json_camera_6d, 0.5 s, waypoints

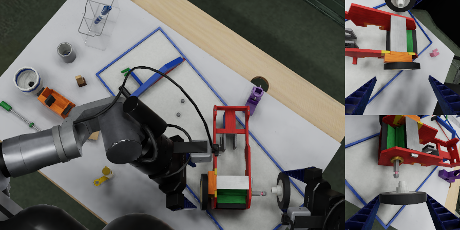R 256 174 1117, -59 -18 79, 3 -98 -20, 84. L 47 158 1100, 57 47 68, -1 83 -56, 102. Camera 1197, 0 -24 -97
{"right": {"position": [0.256, 0.174, 1.117], "rotation": [-0.806, 0.089, -0.585, 0.034, -0.980, -0.196], "gripper": 0.084}, "left": {"position": [0.047, 0.158, 1.100], "rotation": [0.823, -0.310, -0.476, -0.014, 0.827, -0.562], "gripper": 0.102}}

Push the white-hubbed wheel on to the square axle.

{"right": {"position": [0.255, 0.182, 1.129], "rotation": [-0.820, 0.095, -0.564, 0.020, -0.981, -0.193], "gripper": 0.043}, "left": {"position": [0.047, 0.157, 1.100], "rotation": [0.823, -0.307, -0.478, -0.016, 0.828, -0.560], "gripper": 0.103}}
